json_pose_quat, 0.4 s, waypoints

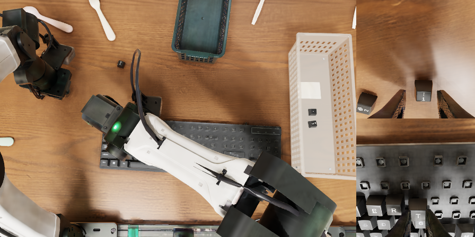R 219 87 41, 5 1 -100, -5 -100 -1, 14. L 349 316 23, -2 0 -100, -24 -97 0, 31. Camera 133 3 719, 21 2 -98, 1 -100 -2
{"right": {"position": [0.219, 0.087, 0.041], "rotation": [0.006, -0.999, 0.027, -0.027], "gripper": 0.014}, "left": {"position": [0.349, 0.316, 0.023], "rotation": [0.000, 0.993, -0.120, -0.009], "gripper": 0.031}}

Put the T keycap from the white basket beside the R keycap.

{"right": {"gripper": 0.027}, "left": {"position": [0.348, 0.316, 0.023], "rotation": [0.000, 0.993, -0.120, -0.010], "gripper": 0.007}}
